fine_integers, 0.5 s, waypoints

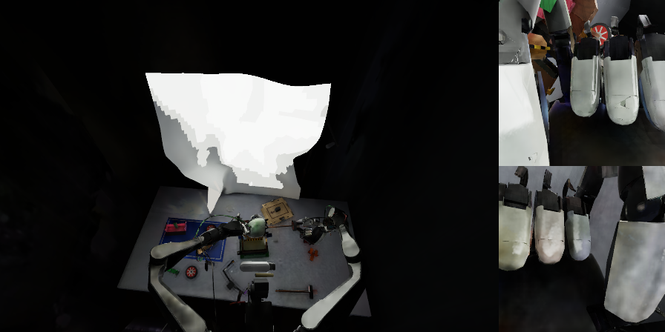R 476 -266 73, 74 51 -43, 50 -1 86, 18, tips 44 94 68, 46 49 74, 26 76 6, 41 75 -7, 54 72 -21. L 476 -20 96, 9 0 -100, 5 -100 1, 11, tips 46 -89 65, 44 -51 67, 25 -71 7, 30 -78 -18, 50 -69 -22. Camera -42 23 1209, 64 -3 -77, -3 -100 1
47603,-26585,7270,14178,19278,14354,1805,4389,9412,6787,4644,4942,7385,2599,7568,647,4070,7456,-750,5433,7222,-2126,47597,-1978,9597,31326,712,1382,1106,4554,-8926,6545,4432,-5129,6702,2538,-7109,664,2994,-7777,-1759,5038,-6895,-2171

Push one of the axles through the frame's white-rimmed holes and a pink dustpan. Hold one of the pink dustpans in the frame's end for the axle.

47588,-26069,7295,14194,19227,14358,0,4398,9423,6782,4644,4940,7386,2599,7568,647,4070,7456,-750,5434,7222,-2126,47560,-1987,9218,31324,716,1335,0,4557,-8931,6543,4432,-5120,6705,2537,-7109,663,2999,-7779,-1755,5041,-6895,-2168
